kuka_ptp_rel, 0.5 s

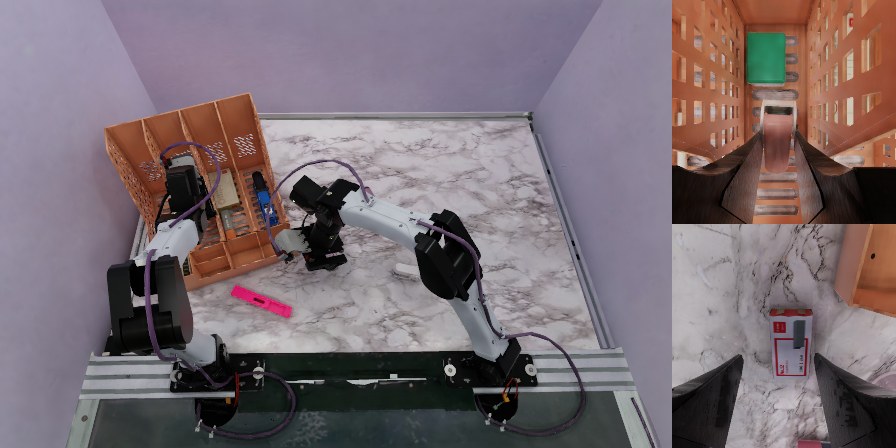R joints 51 130 109 -62 -20 -61, 265 68 36, -19 31 -93, 91 41 -6, 64. L joints 7 87 48 0 -9 -7, 391 382 77, 72 26 -64, 33 -94 0, 26. Camera -146 58 961, 48 -2 -88, -2 -100 2

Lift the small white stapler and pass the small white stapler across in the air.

R: PTP_REL {A1 0.26, A2 0.95, A3 -1.92, A4 2.96, A5 0.03, A6 0.38}
R: GRIP(63.7)
L: GRIP(0.0)
